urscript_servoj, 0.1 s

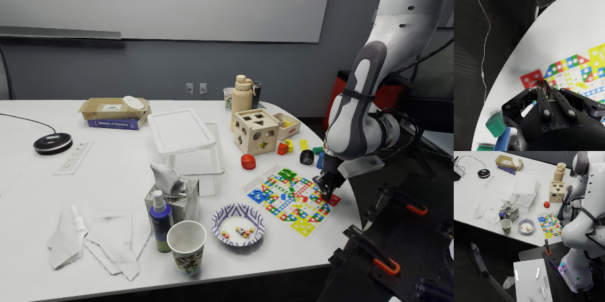R joints -24 46 -1 -140 -5 181 1, 350 -155 19, -9 4 -100, 38 93 0, 11. Camera 167 515 590, 58 -59 -56, -70 -72 4
servoj([-0.4164, 0.8078, -0.0146, -2.4497, -0.0833, 3.1674, 0.0239])
rq_move(224)

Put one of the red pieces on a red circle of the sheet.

servoj([-0.4180, 0.7680, -0.0133, -2.4732, -0.0837, 3.1502, 0.0235])
rq_move(183)
